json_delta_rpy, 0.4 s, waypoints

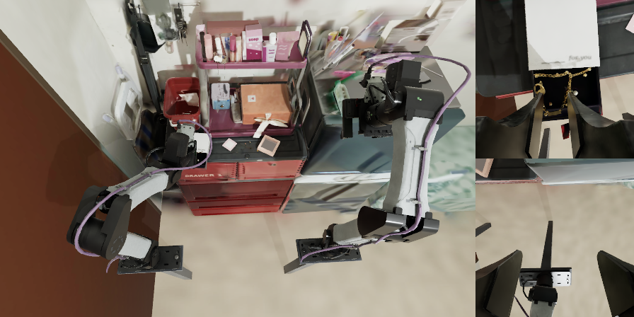R 271 -350 302, 47 -2 -88, -2 -100 1, 87. L 353 175 60, 75 -14 -65, -19 -98 -1, 28. Camera -122 24 923, 47 -3 -88, -5 -100 1

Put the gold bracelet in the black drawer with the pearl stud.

{"right": {"position": {"x": -0.1, "y": 0.1, "z": 0.1}}, "left": {"position": {"x": -1.4, "y": -3.0, "z": -8.4}, "rotation": {"roll": -0.2, "pitch": 0.5, "yaw": -1.3}, "grip": 0.26}}
